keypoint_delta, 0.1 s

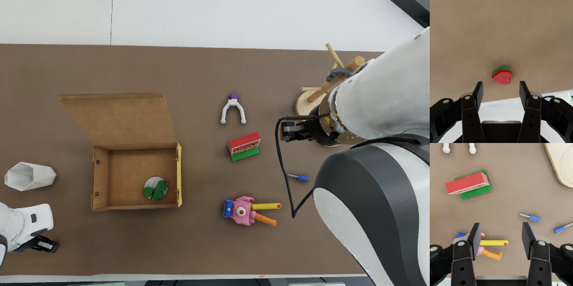R 203 480 90, -1 100 1, 100 1 4, 50. L -494 706 -201, -15 90 -42, 95 0 -32, 55. Camera 751, 2 99 15, 100 -2 0

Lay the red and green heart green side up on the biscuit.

R500500500500500500500500500 L500516500505498496496498497
